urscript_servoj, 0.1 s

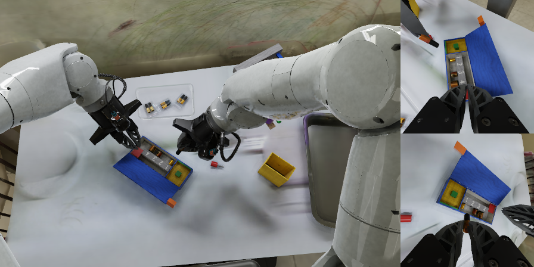R joints 36 -83 -75 -107 20 -28 -8, 354 -12 98, -7 53 -84, 29 82 49, 10. L joints -14 -62 50 -73 -46 -35 -65, 377 113 81, -43 -35 -83, -61 79 -2, 0. Camera 102 -4 864, 34 -6 -94, -12 -99 2
servoj([0.6332, -1.4410, -1.3022, -1.8703, 0.3541, -0.4872, -0.1443]) # right
rq_move(223) # right
servoj([-0.2375, -1.0901, 0.8673, -1.2790, -0.8079, -0.6127, -1.1358]) # left
rq_move(255) # left

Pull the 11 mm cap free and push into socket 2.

servoj([0.5032, -1.4958, -1.2496, -1.6465, 0.1925, -0.6387, -0.1698]) # right
rq_move(255) # right
servoj([-0.1867, -1.1198, 0.8742, -1.2199, -0.7630, -0.6686, -1.1358]) # left
